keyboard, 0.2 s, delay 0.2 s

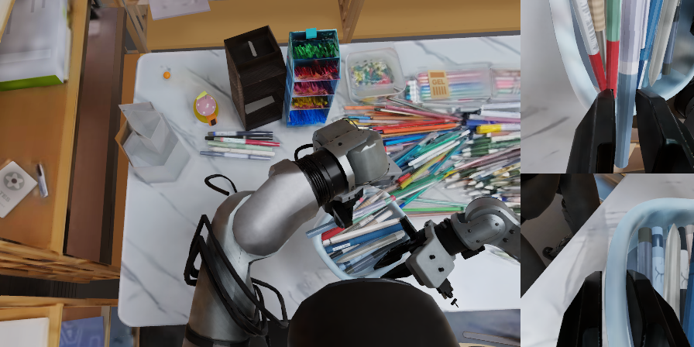R 198 638 52, -69 63 -35, -56 -17 81, 13. L 124 596 126, 18 92 -36, 38 -40 -84, 13. Camera 749, 0 95 32, 100 0 0

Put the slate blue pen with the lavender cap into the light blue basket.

R> x9 L> d3 f1 s1 x13
